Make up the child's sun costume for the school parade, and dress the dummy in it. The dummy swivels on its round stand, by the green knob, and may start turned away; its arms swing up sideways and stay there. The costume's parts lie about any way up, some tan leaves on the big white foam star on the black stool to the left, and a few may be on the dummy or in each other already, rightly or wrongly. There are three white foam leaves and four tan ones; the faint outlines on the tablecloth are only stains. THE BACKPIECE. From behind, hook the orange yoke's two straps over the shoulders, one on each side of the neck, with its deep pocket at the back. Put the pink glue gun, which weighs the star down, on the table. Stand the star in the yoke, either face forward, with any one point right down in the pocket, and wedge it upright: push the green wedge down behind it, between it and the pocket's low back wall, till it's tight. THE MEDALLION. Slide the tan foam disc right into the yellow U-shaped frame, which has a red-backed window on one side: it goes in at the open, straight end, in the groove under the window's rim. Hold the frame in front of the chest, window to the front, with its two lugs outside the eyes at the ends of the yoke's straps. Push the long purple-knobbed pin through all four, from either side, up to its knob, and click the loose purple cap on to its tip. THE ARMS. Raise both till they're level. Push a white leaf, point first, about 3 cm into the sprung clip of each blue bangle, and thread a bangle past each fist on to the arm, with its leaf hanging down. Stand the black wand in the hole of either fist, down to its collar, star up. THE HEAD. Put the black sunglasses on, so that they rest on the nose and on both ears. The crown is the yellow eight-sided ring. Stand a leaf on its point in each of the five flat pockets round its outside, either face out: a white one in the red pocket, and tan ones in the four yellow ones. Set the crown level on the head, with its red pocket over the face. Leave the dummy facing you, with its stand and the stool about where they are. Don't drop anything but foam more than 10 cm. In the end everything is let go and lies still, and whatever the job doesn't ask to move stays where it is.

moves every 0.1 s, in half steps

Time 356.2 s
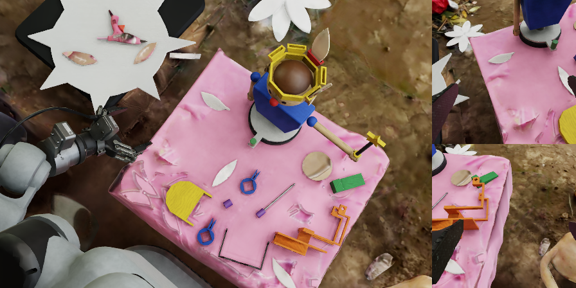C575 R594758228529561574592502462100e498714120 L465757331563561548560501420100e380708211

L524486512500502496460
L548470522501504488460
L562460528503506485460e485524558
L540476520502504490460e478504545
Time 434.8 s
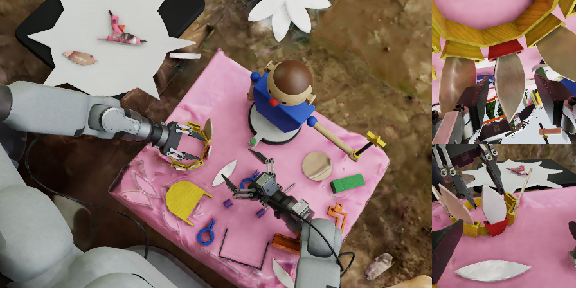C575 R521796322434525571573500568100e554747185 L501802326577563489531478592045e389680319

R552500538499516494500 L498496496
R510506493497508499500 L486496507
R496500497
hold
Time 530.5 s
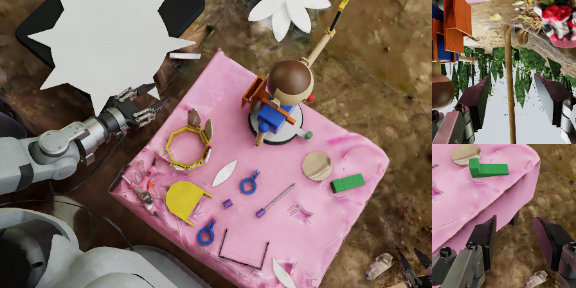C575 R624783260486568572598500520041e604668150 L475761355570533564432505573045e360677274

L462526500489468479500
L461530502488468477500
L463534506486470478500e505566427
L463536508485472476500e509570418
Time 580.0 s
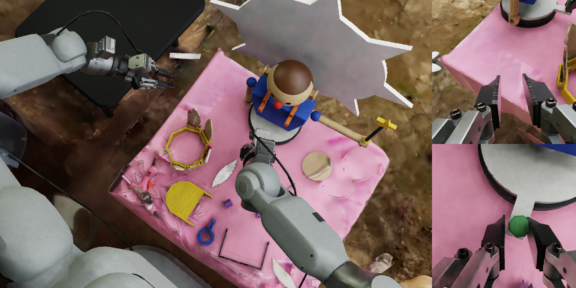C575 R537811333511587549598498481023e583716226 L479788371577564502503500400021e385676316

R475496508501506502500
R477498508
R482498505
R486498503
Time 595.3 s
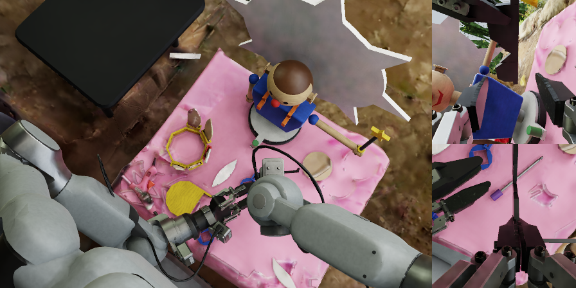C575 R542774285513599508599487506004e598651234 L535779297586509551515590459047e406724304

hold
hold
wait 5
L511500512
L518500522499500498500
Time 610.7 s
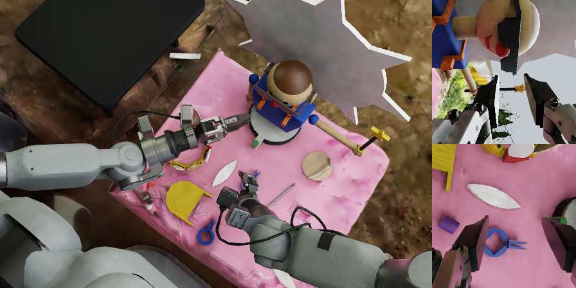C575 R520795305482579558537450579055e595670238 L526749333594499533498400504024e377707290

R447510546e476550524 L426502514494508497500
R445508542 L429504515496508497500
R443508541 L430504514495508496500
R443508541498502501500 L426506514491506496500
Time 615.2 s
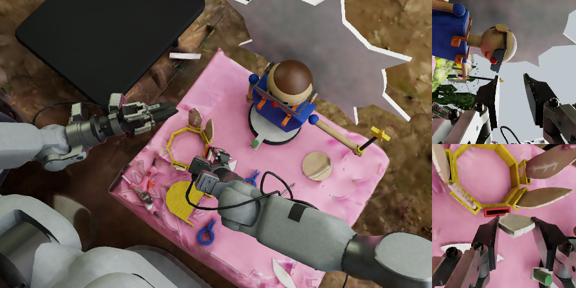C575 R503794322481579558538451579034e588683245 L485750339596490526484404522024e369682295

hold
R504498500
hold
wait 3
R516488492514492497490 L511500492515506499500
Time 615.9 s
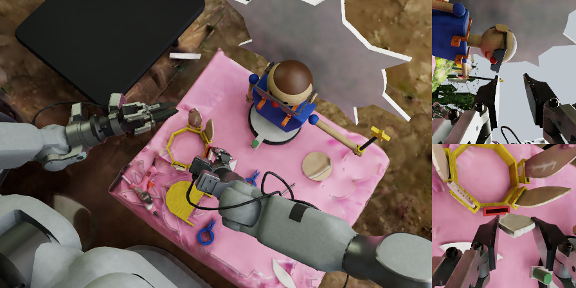C575 R504793322480578560537449578034e589682244 L485749338596490524484403520024e369683294

R532476483527482495490 L524502485529512496500
R542478469528478492490 L528502492536512495500
R542474469529476491490 L529502494537510497500
R541474470530476493490 L528502492537510497500
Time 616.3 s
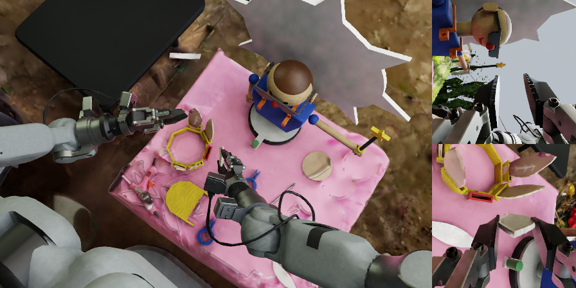C575 R512787319473564572522431569034e596677236 L491749335598483511483402497024e371693291

R543476471529478491490e537486449 L528504490536512495500
R543476471529478491490e534488448 L528506490536512495500
R542476472529478494490 L531504491537512497500
R543478471529478494490 L530504489535512498500
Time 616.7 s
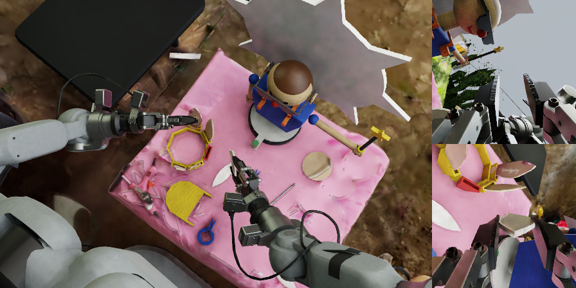C575 R519780313462548579508416554034e602674227 L497750331598479496479406474024e375703291

R548476475529478491490 L530502489536512495500e526546498
R551478476529478491490 L530504489536512495500e528546497
R550478479531478491490e518496461 L531502495536510495500
R552480478531480491490e517502459 L531500495537512497500
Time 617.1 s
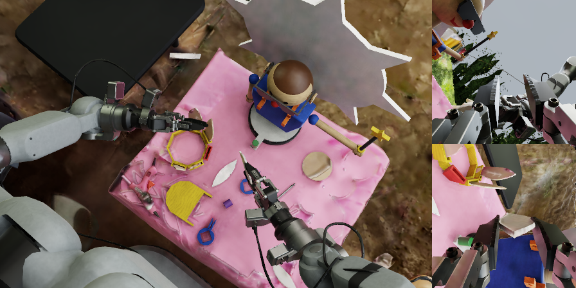C575 R527773309451531581495406533034e605671221 L503750327596480481473416453024e381710292

R552480478530480493490 L532500488537512497500
R548480475528478492490 L532502488536512495500
R552480478529478491490 L533502485534514496500
R551478480531480491490 L534504487535512498500
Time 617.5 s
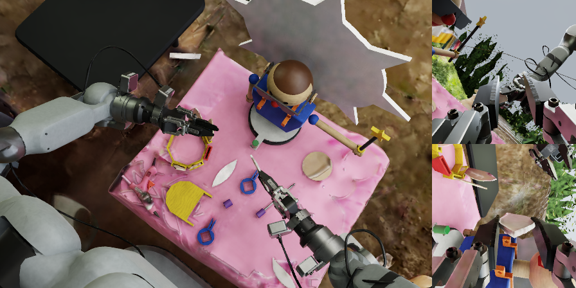C575 R535767304438515577488401510034e607671216 L509751324593484467465431436024e386714296

R552480479531480491490 L533502485536512495500
R548482475529478491490 L532502483536514495500
R550482479529478491490e504522482 L533502485536514495500
R550482479529478491490e504526478 L534500487537514497500
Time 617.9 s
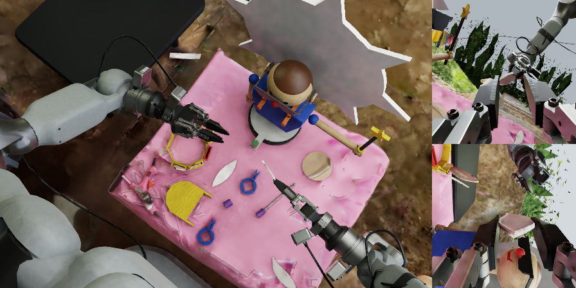C575 R543761298426502567484403485034e608674214 L515751321589492454457451424024e391715300

R551478480532480492490 L535500484535514498500
R532490492520490494490 L535498484536514495500
R514504502 L536500483536514495500
Re503512480 L535500482536514495500
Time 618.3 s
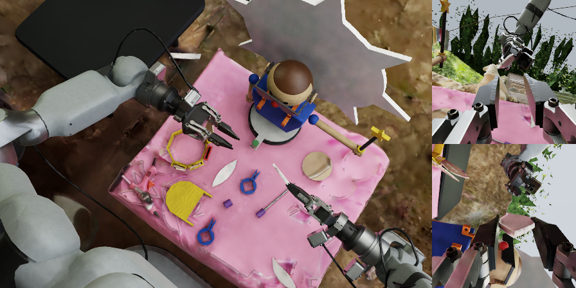C575 R548759297422497562482405473034e608676212 L521752317583504445448473419024e396715304

Re505514475 L535498482536514495500
L535498482536514495500
L535498482536514495500e519486528
L535498482536514495500e518482531
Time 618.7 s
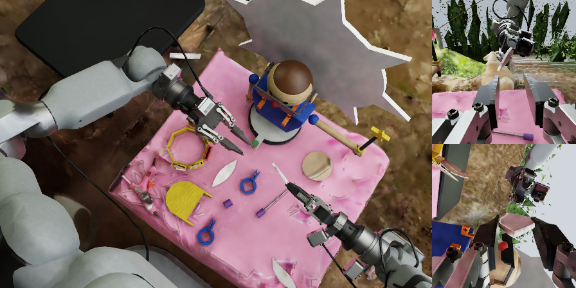C575 R548758297422497562482406473034e608678209 L527753314578517440440495420024e400714308

L533500481537514497500
Re503512480 L534498482536514495500
Re503512476 L533498481536516495500
R503498501 L523496488521510496500
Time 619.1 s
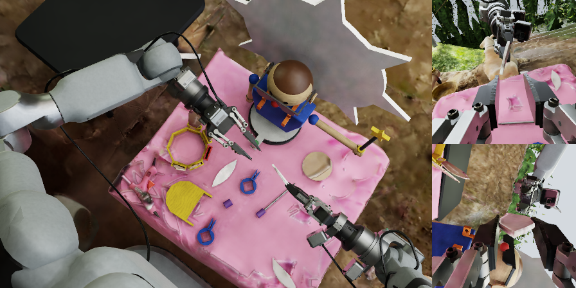C575 R548759296422497562482405473034e609679207 L532753311573530438432515428024e403712312

L523494488518508495500
L521502489521508498500
L524496485521508496500e511488517
Re502510486 L517496489512506498500e507488514
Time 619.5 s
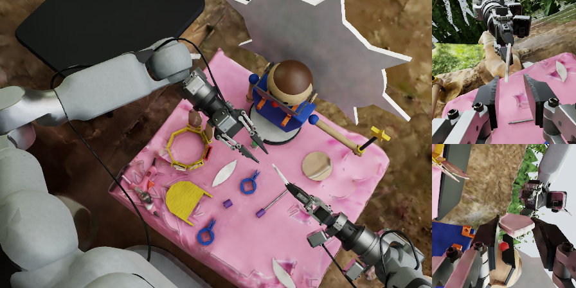C575 R548759296422497562482405473034e609680206 L536753309570537439429525434024e405711314

Re501510481 L509502491511506499500
L511502494512504498500
L514500493512504498500
L513498491512506498500
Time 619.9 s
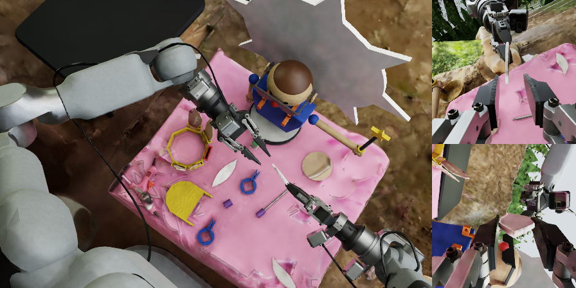C575 R548759297422497562482405473034e609681204 L537754308569541440428530438024e405710316

L513498491512506498500
L513498491511504499500
Re501508488 L510498493
Re501508488 L507498496
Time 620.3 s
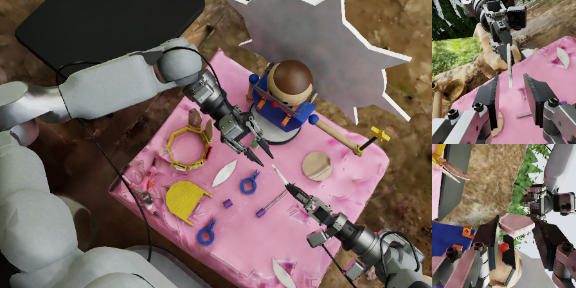C575 R548759296422497562482405473034e609681203 L539754307567545441426535442024e407710316

L505500497
L504500498
L504502498
L504502498
L504502498
L504500498
L504500498
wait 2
L515508490
L525514483
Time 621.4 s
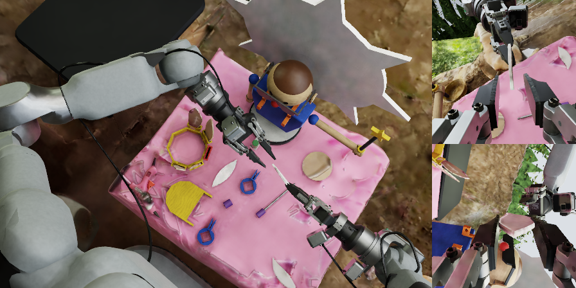C575 R548759296422497562482405473034e609682202 L540754307567545442426535442024e407711316

L524514481501500502500
L518510486
L514506488
L513506486
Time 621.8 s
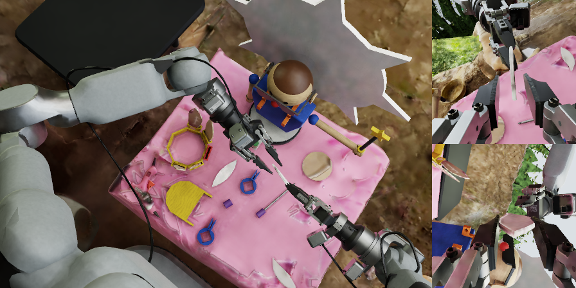C575 R548759296422497562482405473034e609682202 L544757303567546442426535442024e410713316

L507506492
L508504494
L508506494
L509506491
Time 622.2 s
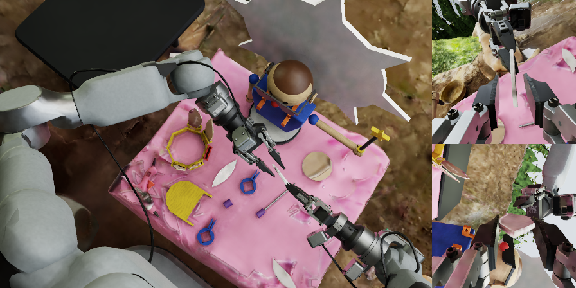C575 R548759296422497562482405473034e609682202 L546757302567546442426535442024e411714316

L508508494
L506506495
L503504496498500501476
L500502500498500501476
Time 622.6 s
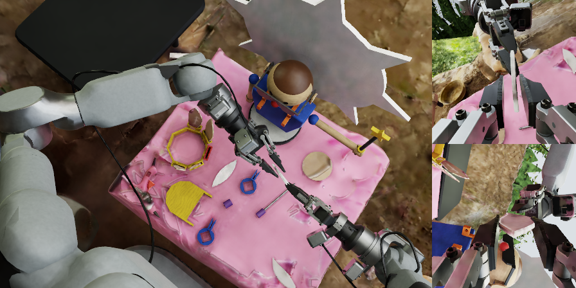C575 R548759297422497563482405473034e609682202 L547758301567546441426535443009e412715316

L500502500500500500485
L502500504
L502500504
L502500504
L502500504
L502500504
L502498504
L502498504
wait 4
R500500500500500500516
R500500500500500500516
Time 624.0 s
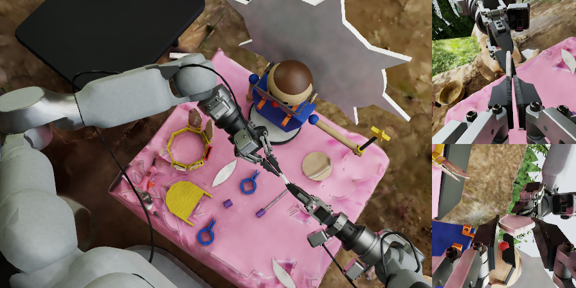C575 R548759296422497562482405473040e609682202 L547758301567546442426535442003e412715316

R500500500500500500514
R503500505500500500505
R502500504 L498502496
R504500503
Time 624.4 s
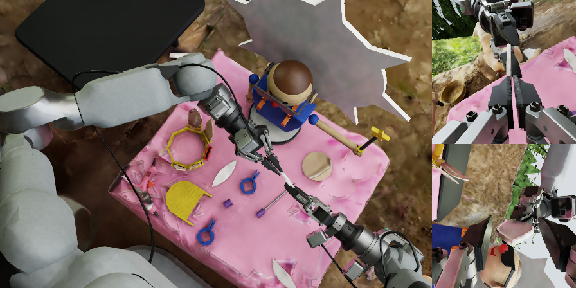C575 R548759296421497562483405473049e609682202 L547758301567546442426535442003e412715316

R504500503
R528502485
R552502466
R551506471
R547508473496506502515e504510455 L485502506509510509498
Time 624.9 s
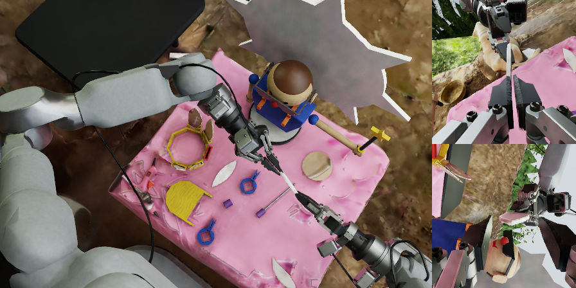C575 R554759291421496562483405473051e610682199 L546759301566547441425534444003e413714317

R550508465495508507515e504516446 L473504514521520514498
R538516478488518515511 L474498523526524516498
R509522495482522521500 L470500520526524516498
R488520502480520526500 L472502519526524516498
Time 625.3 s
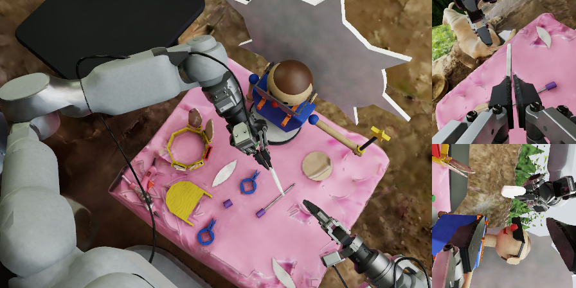C575 R559762287429494571493402484064e610685191 L539760305549565442413533463003e417709322

R487522500481522528500e494530463 L471504517526524516498e523454535
R489522501480522526500e492532459 L473506517528522515498e521448536
R488520499480522526500 L465512520531522516498
R489518501481522528500 L465514518531522516498
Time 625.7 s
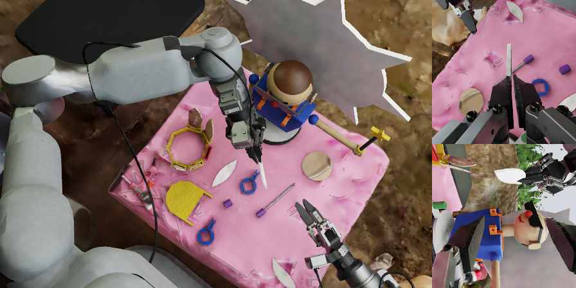C575 R557767288443493582510401498064e608690185 L533762309532580450405528483003e422701328

R487520500481522528500 L468514517530522514498
R487522498480520526500 L471516513529522512498e513452525
R488520499480520526500 L469520514529522512498e511444526
R489520501480522526500e491518471 L463524519534522514498
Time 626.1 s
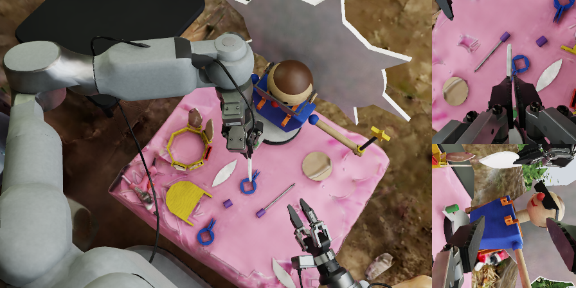C575 R554771288457496590530405510064e607694182 L527766313518592465402520503003e425694332

R487520500480522526500e491520471 L464526517533520512498
R488520499481522528500 L465526511531520511498
R488520499482520525500 L465528511531520511498e512460514
R488522499480520526500 L467530510532520510498e514454518
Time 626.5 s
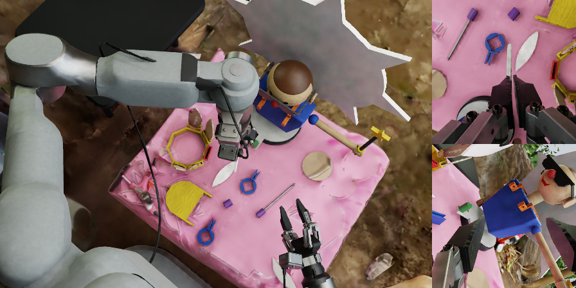C575 R552776288472502596549415517064e606697178 L520772318507599486402510519003e426690334

R488520499480522526500 L464534517535520511498
R486520498480522526500 L462538513532520510498
R486520498480520526500 L463542510531520511498
R487520500482520525500e490518480 L463546510532518510498e518478509
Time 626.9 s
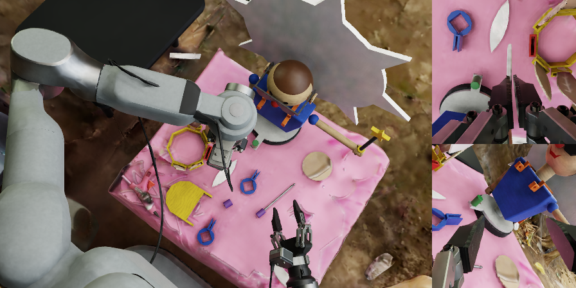C575 R550781288485513598567428519064e604699176 L513780323500599511405496532003e429687335

R488518502482522525500e488520481 L461552507531518508498e523474510
R488520499481522528500 L461550511532520510498
R487518500481520528500 L461552511532520510498
R489510501490512514500 L474534498517512507498
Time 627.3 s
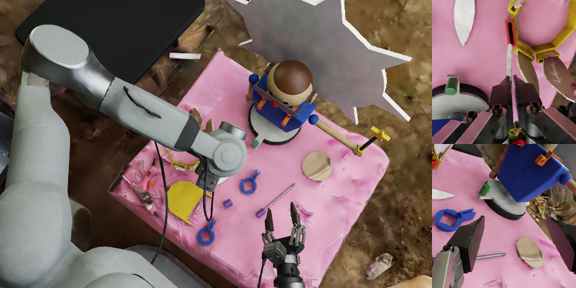C575 R548785288496524597581444517064e603703174 L507789327498594534410483541003e433685336

R486508503490512514500 L484516486e518476509
R492518502482518523500 L498500496e520462512
R483518502481520528500 L501498502
R484518504483520527500e487522493
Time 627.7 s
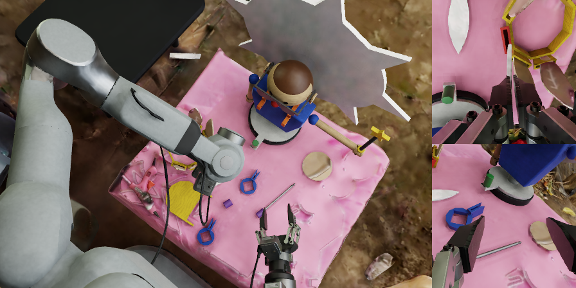C575 R546790288504536593591459512064e601705174 L506790327497594535411482541003e436681337

R481518503482520525500e486524491 L500502496
R486518503482522525500 Le517468507
R484514504483518524500 Le523462509
R488512504486516521500 L500496504
